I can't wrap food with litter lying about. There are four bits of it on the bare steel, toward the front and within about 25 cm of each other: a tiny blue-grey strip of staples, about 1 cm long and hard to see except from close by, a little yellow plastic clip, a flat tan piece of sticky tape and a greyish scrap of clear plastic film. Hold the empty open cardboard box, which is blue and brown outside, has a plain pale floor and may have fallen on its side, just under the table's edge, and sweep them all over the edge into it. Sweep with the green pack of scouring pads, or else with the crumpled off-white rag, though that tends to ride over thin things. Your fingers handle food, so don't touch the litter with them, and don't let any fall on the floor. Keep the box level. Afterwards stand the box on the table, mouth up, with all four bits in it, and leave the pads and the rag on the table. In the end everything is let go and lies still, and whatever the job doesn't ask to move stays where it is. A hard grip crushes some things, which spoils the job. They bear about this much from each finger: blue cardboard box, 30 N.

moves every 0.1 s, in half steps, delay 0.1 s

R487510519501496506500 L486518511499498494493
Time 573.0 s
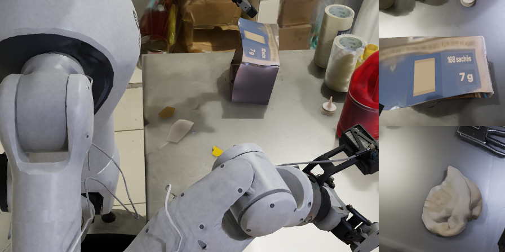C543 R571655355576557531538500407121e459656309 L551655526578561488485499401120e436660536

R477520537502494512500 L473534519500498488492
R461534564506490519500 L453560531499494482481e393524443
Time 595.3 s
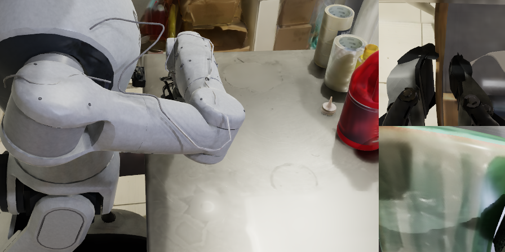C543 R501719483499598521600500506112e512643393 L457748523549586515514509401010e441628556

R504500497
R504500499
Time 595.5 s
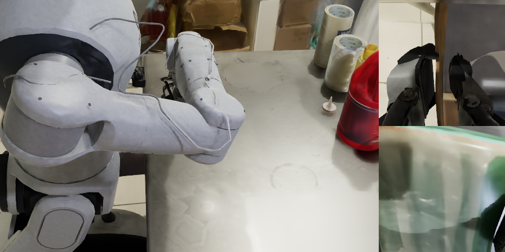C543 R502719483499598521600500506112e512643393 L457748523549586515514509401010e441628556

hold
hold
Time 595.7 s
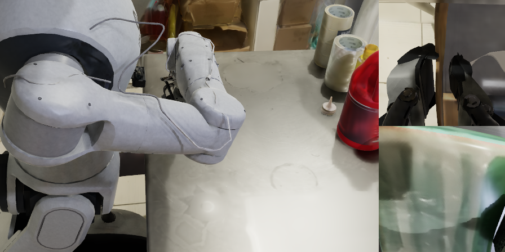C543 R502719483499598521600500505112e512643393 L457748523549586515514509401010e441628556

hold
hold
R500500500500498500514 L477502519
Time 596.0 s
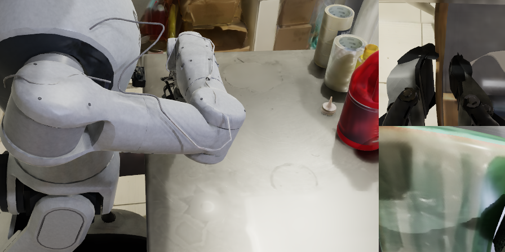C543 R502719483499598521600500505112e512643393 L457748523549586515514509401010e441628556

R500500500500498500509 L454504535
R500490500500500500506 L416506563
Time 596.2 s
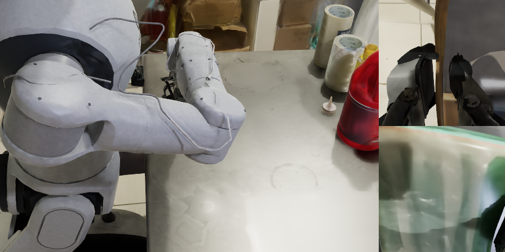C543 R502719483499598521600500506119e512643393 L453748526549586515515509401010e440627556

R498480498 L399506576
R500464500 L401490580
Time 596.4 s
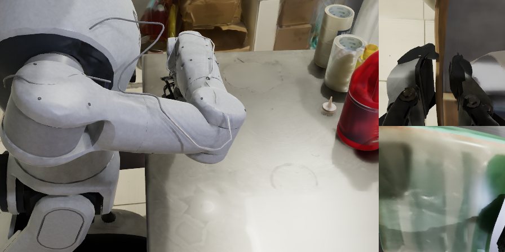C543 R502718482499598521600500506119e512642393 L446748531550586514515508401010e438626556

R502456502 L416470571
R513444483506500499500e527462472 L452426556
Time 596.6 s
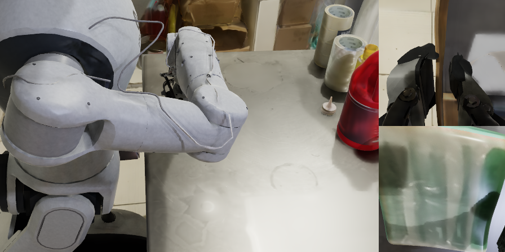C543 R502713482498598521600500506119e514640392 L436745541549586514514508401010e435621557

R524438465510500500500e538458444 L478390543
R540434445512500498500 L497374537
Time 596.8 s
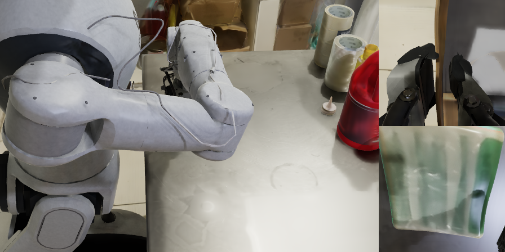C543 R503709480498597523600501506119e516637389 L433738544549586514513509401010e431613558

R541430439516500499500 L501374536
R541428437516500501500 L503372538e476354462
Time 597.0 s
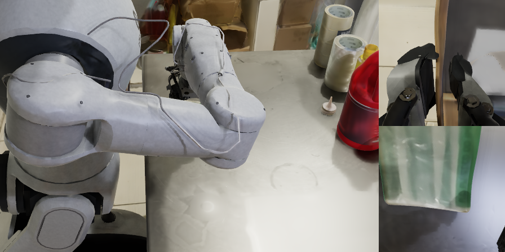C543 R508701473498596529600500506119e520633377 L432722549548586514513509401010e424593556

R541428437516500501500 L499372537e501364451
R541428437518500499500 L516392532
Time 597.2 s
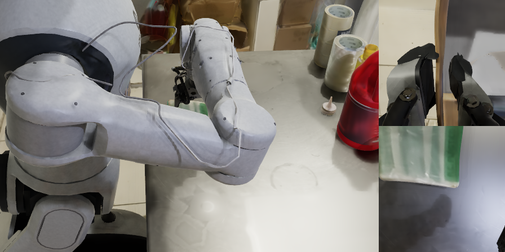C543 R511694466497594534600501506119e522631367 L432709552549586514514508401010e423579551

R541428435518500499500e499466396 L537412532
R531444451514500499500e495468422 L586452522
